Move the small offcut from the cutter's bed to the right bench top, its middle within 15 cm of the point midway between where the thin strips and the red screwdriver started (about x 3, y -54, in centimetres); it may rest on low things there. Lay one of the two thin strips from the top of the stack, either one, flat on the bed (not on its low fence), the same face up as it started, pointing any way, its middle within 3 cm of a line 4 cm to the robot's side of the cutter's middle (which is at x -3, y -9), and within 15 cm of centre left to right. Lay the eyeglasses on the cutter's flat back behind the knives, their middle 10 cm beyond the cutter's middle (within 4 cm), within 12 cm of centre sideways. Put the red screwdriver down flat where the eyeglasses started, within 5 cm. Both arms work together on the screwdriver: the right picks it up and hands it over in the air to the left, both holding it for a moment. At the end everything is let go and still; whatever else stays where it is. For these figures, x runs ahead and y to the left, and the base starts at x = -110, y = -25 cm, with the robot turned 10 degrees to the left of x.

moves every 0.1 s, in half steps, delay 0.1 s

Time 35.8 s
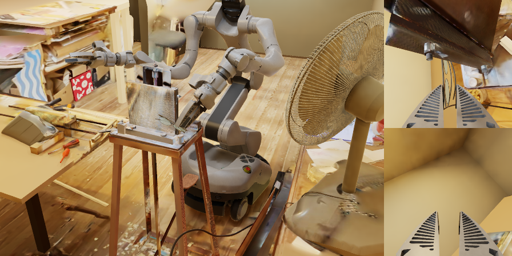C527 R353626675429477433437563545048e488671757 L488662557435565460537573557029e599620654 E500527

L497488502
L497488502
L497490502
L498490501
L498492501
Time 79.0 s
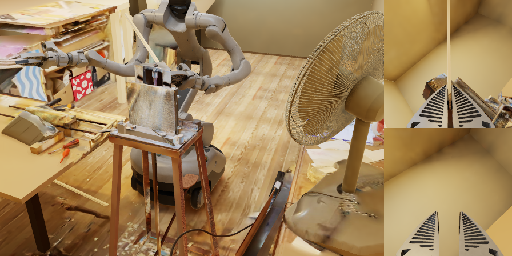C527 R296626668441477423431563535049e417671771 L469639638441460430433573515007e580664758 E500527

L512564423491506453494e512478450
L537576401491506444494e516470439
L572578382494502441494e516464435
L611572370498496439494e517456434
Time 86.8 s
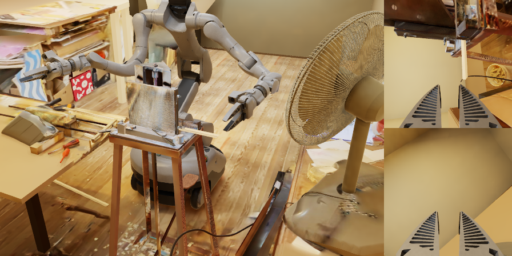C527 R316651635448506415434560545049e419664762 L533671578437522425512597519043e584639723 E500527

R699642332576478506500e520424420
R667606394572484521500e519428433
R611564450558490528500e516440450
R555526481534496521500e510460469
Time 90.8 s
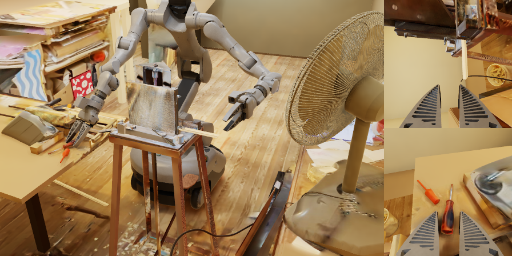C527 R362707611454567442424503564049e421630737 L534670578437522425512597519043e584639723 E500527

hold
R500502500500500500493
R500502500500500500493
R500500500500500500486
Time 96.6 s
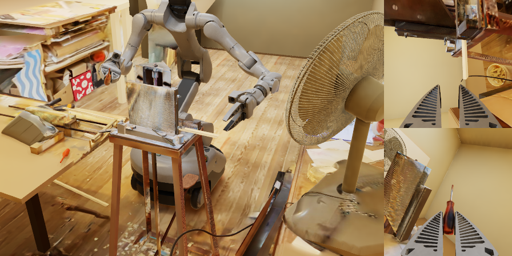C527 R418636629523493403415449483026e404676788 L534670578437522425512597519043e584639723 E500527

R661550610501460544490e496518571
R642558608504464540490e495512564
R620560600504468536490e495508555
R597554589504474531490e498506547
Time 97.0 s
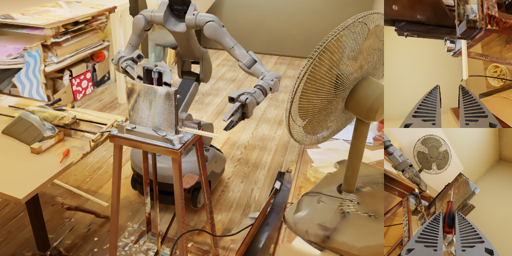C527 R446646650547505412440428464026e403678801 L534670578437522425512597519043e584639723 E500527

R577550574503478525490e500504538
R556538558502484519490e500502529
R534526535503490512490e499502516
R518512516503496505490e501500506
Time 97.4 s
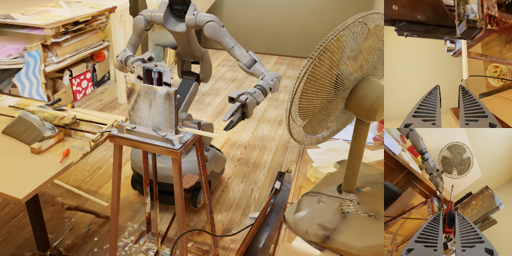C527 R456652661556514418455422456026e403679807 L534670578437522425512597519043e584639723 E500527

R509506505
R505506502
R504506500
R504506500
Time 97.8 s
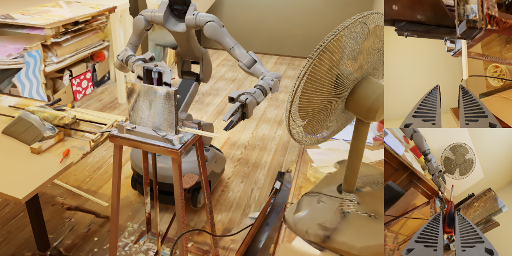C527 R457653662556514418455422456026e403679807 L534670578437522425512597519043e584639723 E500527

R503504501
hold
L499492503e503502505
L491468513499502498500e510496513
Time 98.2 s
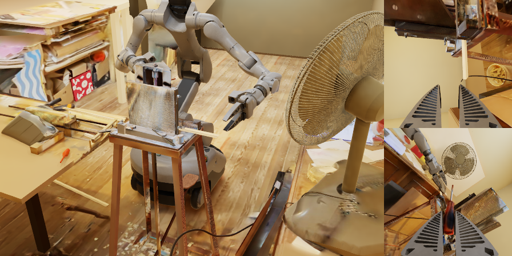C527 R457653662556514418456422456026e403679807 L533669578437522425512598518043e585639724 E500527

L476440529499508498500e521488521
L456424552502514495500e527476525
L430412577503520492500e532470531
L402422611507530488500e533462533
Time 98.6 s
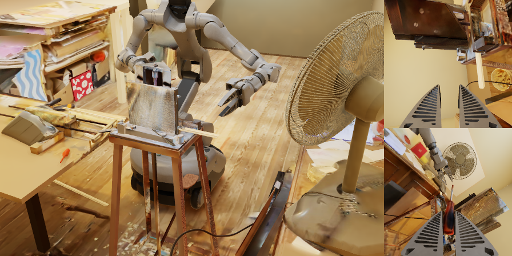C527 R457653662556514418456422456026e403679807 L524650588431522431515598516043e589635728 E500527

L376440645512538483500e532456529
L362460672515542480500e529454528
L362490694518544476500e525454524
L379516701521544475500e518456520
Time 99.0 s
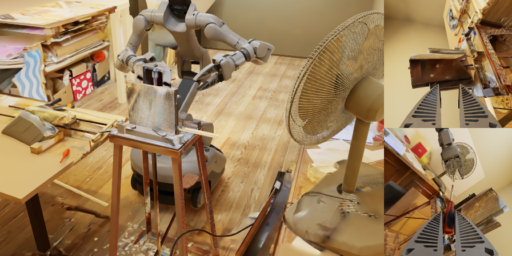C527 R457653662556514418456422456026e403679807 L501638616419533452528594518043e594628733 E500527

L403532692521542475500e512460512
L432534656517534479500e508470507
L462526598509520487500e504482505
L488516539506508493500e502492504
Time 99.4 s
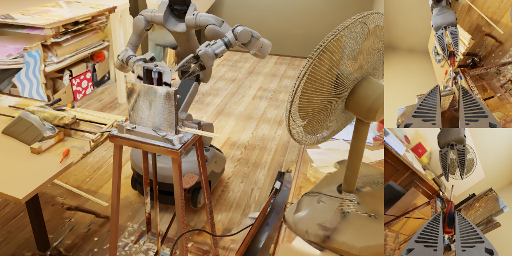C527 R457653662556514418456422456026e403679807 L483641652416550480547586518043e596621735 E500527

L499512512
L501506502
hold
hold
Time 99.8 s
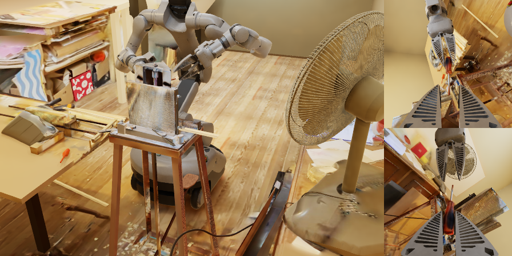C527 R457653662556515418456422456026e403679807 L482643654416552482549585519043e596620735 E500527

L480512494e497500493
L443534487499498503500e490496478
L437534483e490494478
L469516495e494496487
L494498496
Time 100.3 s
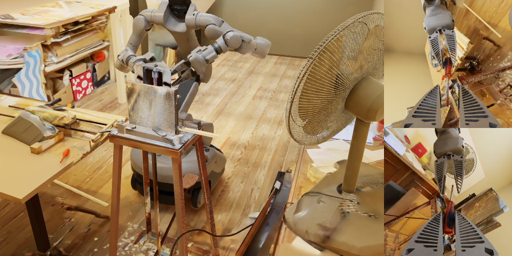C527 R457653662556515418456422456026e403679807 L473649652416551481547586519043e595619733 E500527

L498498496
hold
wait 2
L499500498500500500490
L500500500500500500490
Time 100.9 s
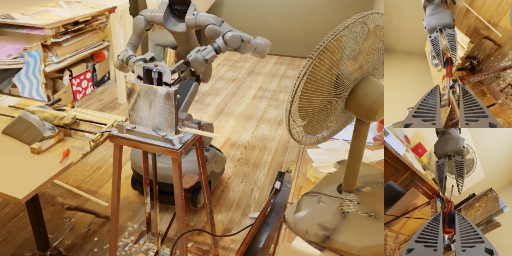C527 R457653662556515418456422456026e403679807 L473649652416551481547586519039e595619732 E500527

L500500500500500500481
L500500500500500500481
L500500500500500500483
L500500500500500500488
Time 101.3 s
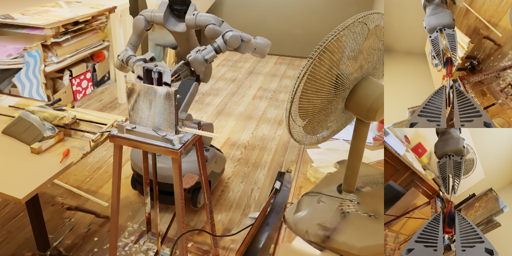C527 R458653662556515418456422456026e403679807 L473649652416551481547586519013e595619732 E500527

L500500500500500500489
L500500500500500500494
L500502500500500500494
L500502500500500500494
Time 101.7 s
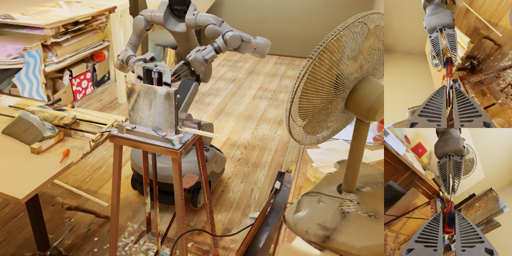C527 R458653662556514418456422456026e403679807 L473649652416551481547586519013e595619732 E500527

hold
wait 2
R499502498500500500540
R499502498500500500540
R499502498499500498540
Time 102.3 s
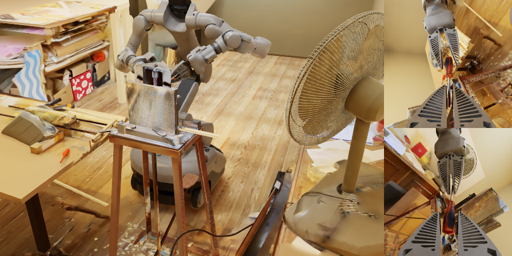C527 R457653662556515418456422456061e403679807 L473648651416550481547586519013e595619732 E500527

R500500500499498498535
R500498500500498500525
R497498499500500500510
R496496497
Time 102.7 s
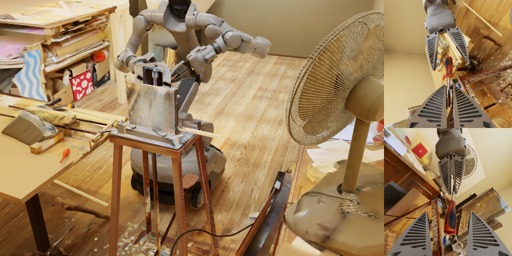C527 R458654662556514419456422456094e403679807 L473649651416550481547586519013e595619732 E500527

R497498499
hold
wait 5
L513504485506494504490e501500502
L551512445525476510490e505500511
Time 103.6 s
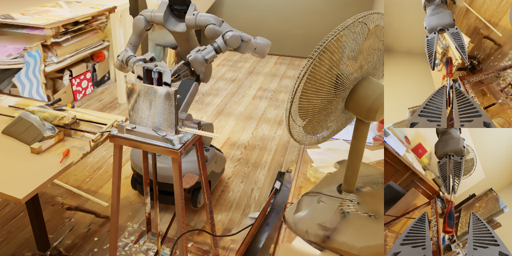C527 R458653662556514418456422456094e403679807 L474649651416550481547586519013e595619733 E500527

L609528398547452520490e511500523
L672560368565432525490e517498536
L728592370575420528490e521496543
L768614393578414529490e522490547
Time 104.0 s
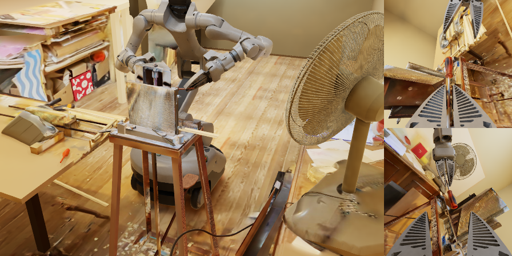C527 R458653662556514418456422456094e403679807 L505656627419546463511574566013e598618739 E500527

L780624432576416530490e520486546
L761616471567424528490e517482541
L711588497551440523490e513482532
L632560513531464514490e509488518
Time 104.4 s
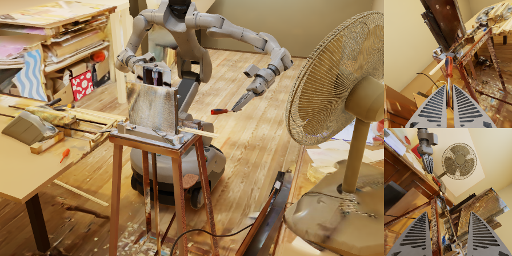C527 R458653662556514418456422456094e403679807 L556675618434551445458536583013e601616746 E500527

L553526510514486507490e503494507
L511506504
hold
L496496500
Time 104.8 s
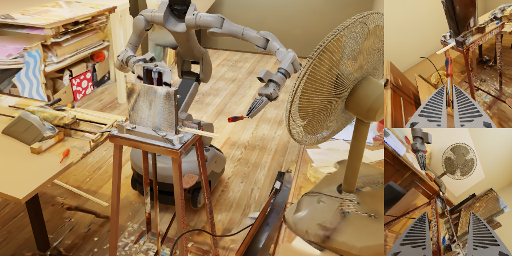C527 R458653662556514418456422456094e403679807 L563679619437553444452530582013e602615748 E500527

L496496500
L496496500
L497496499
hold
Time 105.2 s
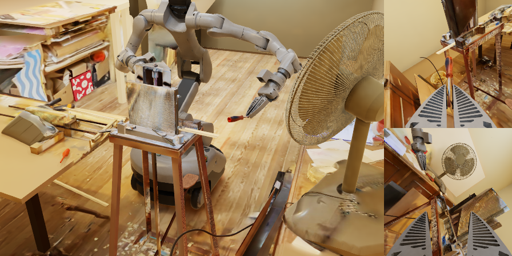C527 R458653662556514418456422456094e403679807 L563679619436553444452529582013e602615748 E500527

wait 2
L514500487499492503490e499500498
L559508457503474507490e497494488
L629528426510450513490e492486475
L696544414514428516490e487478464
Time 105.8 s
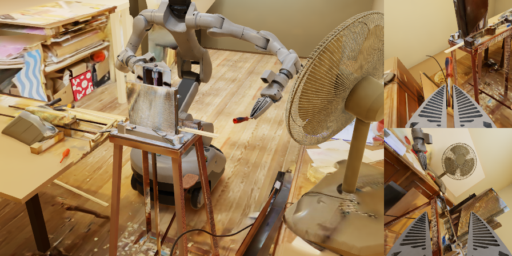C527 R458653662556514418456422456094e403679807 L574680611444551434435523573013e601613745 E500527

L753550422514414511490e484474461
L789564461518408505490e482474458
L796554499517410499490e481476460
L769544536517420494490e480480463
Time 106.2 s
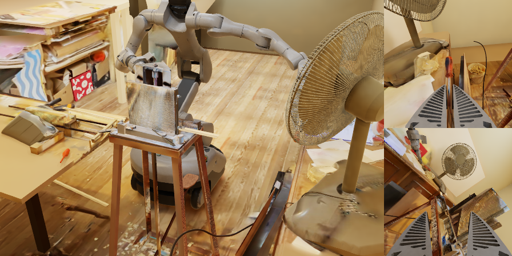C527 R458653662556514418456422456094e403679807 L630690600490556418403512520013e598609738 E500527

L712522550513438494490e484484470
L631512542509464496490e489492481
L553504519505486497490e494498492
L511494499
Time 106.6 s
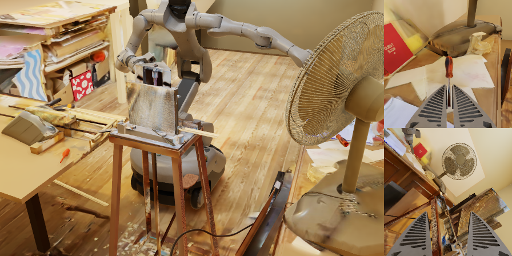C527 R458653662556514419456422456094e403679807 L659693607515561422401513491013e596607734 E500527

hold
L503502501
L506504504
L506504504
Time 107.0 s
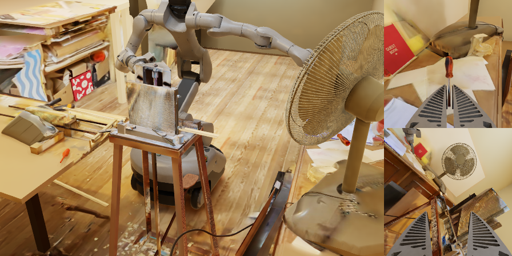C527 R458653662556514419456422456094e403679807 L658692606515561422401513491013e596607733 E500527

L505502502
hold
hold
hold
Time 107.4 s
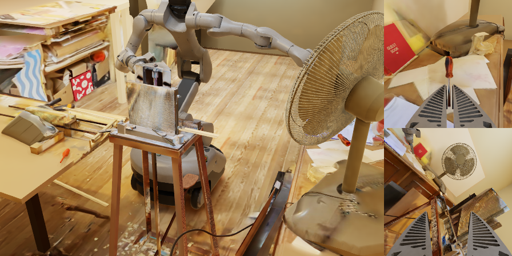C527 R458653662556514419456422456094e403679807 L659693607516561422401514491013e596607733 E500527

hold
L502504499e503506505
L507518501497498499490e502516504
L504534503e499526498
L503544501e496532491
L495542494e491536486
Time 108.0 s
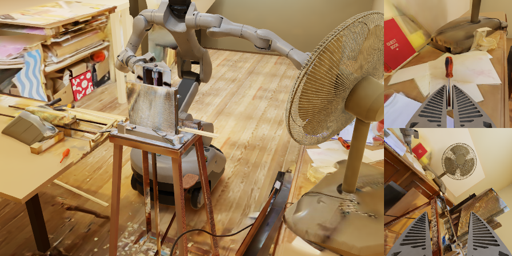C527 R458653662556514419456422456094e403679807 L661701609518562423402516490013e595611733 E500527

L483530482495502504490e490530485
L484518485e492520488
L488500484e497508495
L495500494
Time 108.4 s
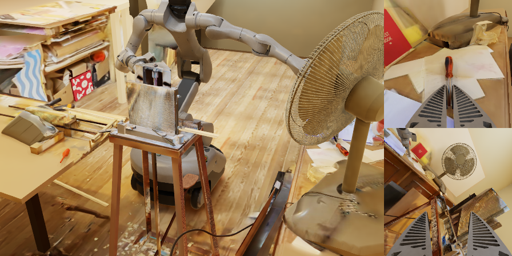C527 R458653662556514419456422456094e403679807 L660705607516561422402515491013e594616731 E500527

L496502500
L496504502
L497508504
L499506503
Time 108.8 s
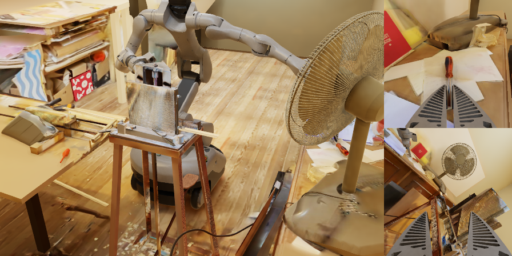C527 R458653662556514419456422456094e403679807 L659705607516560422402515491013e594616730 E500527

hold
L497500499500500500522
L498502501500500500522
L500506504502500499518
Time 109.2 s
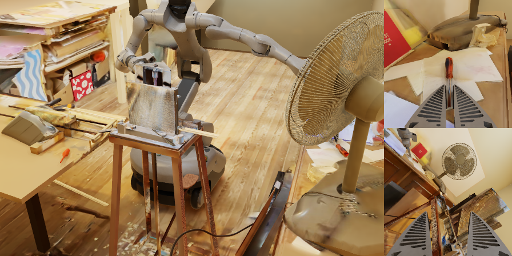C527 R458653662556514419456422456094e403679807 L659705606516560422401514491030e594616730 E500527

hold
hold
hold
hold
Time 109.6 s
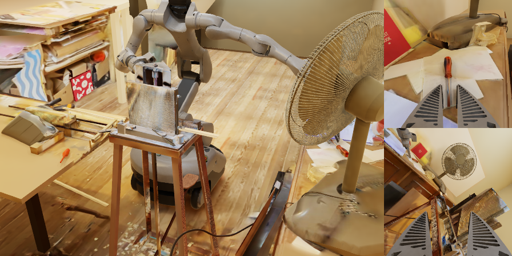C527 R458653662556514419456422456094e403679807 L659705607516560422401515491033e594616731 E500527

L498488501
L497476504
L497482512
L499492516
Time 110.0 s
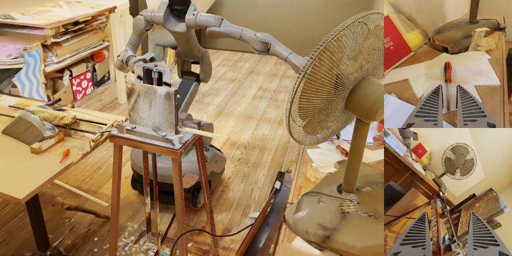C527 R458653662556514418456422456094e403679807 L658699606516559421401514490033e596613734 E500527

L500492518
L500486518e519498535
L500490522e518502538
L499490521
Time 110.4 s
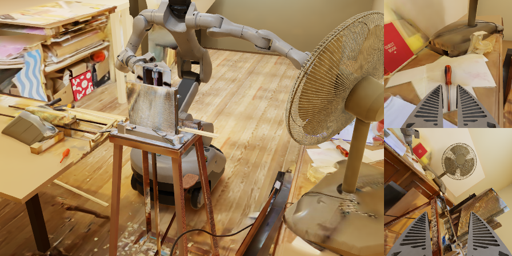C527 R458653662556514418456422456094e403679807 L657694608516559421401514491033e599611740 E500527

L500488520
L503488521
L503488521
L505498515
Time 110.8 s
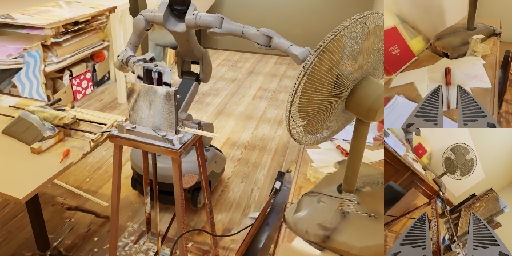C527 R458653662556514418456422456094e403679807 L657689610516560421401514491033e601610744 E500527

L504506509
L504504505
L504504505
L504504503
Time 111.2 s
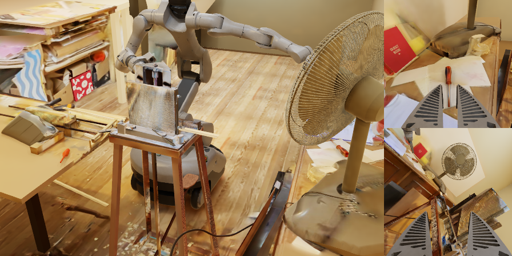C527 R458653662556514418456422456094e403679807 L657690611516560422401514491033e602609746 E500527

L504502503
L504502503
hold
hold
hold
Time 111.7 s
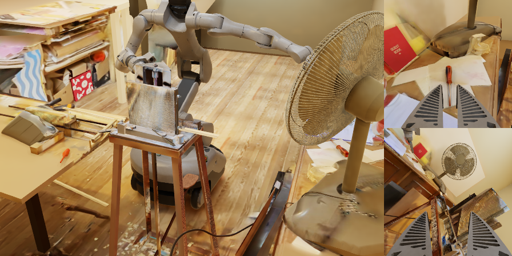C527 R458653662556514418456422456094e403679807 L657690611516560422401515491033e602609746 E500527

hold
hold
hold
hold
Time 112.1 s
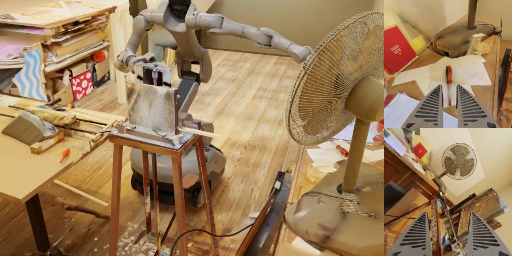C527 R458653662556514418456422456094e403679807 L657690611516560422401515491033e602609746 E500527

hold
hold
hold
hold
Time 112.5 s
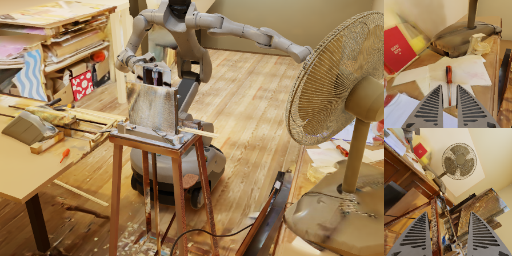C527 R458653662556514418456422456094e403679807 L657690611516560422401515491033e602609746 E500527

hold
hold
hold
hold
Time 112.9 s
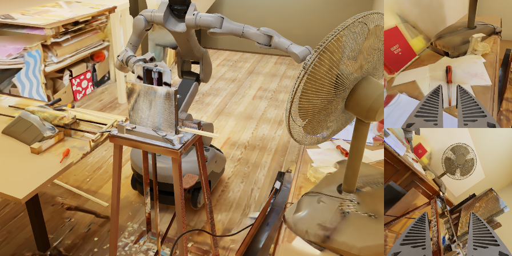C527 R458653662556514418456422456094e403679807 L657690611516560422401515491033e602609746 E500527

done
